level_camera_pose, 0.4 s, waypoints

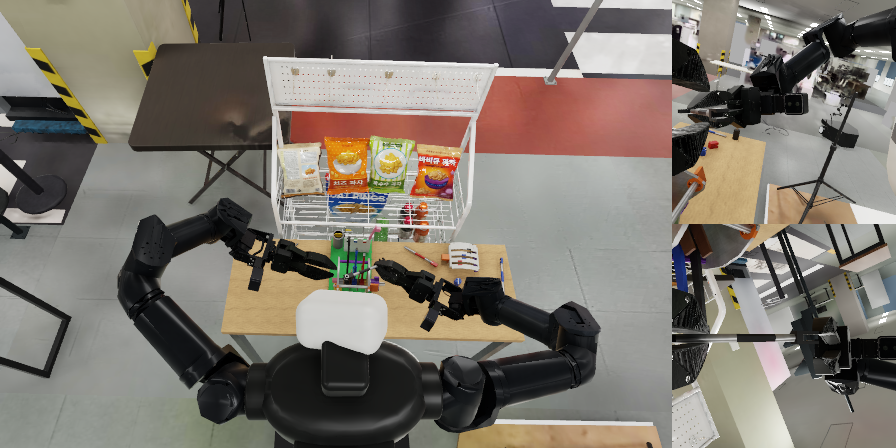R 134 1087 493, -89 -8 45, 22 -93 28, 8. L -4 1029 450, 95 24 -20, -28 93 -22, 33. Camera 1347, 1 86 50, 100 -1 0
R533772373411492545522407528008 L499757362595524480472593478033

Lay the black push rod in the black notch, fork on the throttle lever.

R530770374411486544526407524000
